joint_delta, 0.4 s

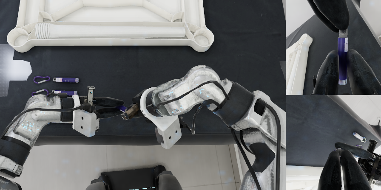R joints -90 -51 59 3 -37 -65 44, 270 -11 138, 9 47 -88, -57 75 34, 3. L joints -55 48 -44 24 -21 -37 -54, 286 19 113, 2 -93 -36, -81 20 -55, 12. Camera 149 -8 719, 26 -5 -96, -11 -99 3

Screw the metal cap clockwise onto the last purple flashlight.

R533486491549543512455497 L500495502508499488495488
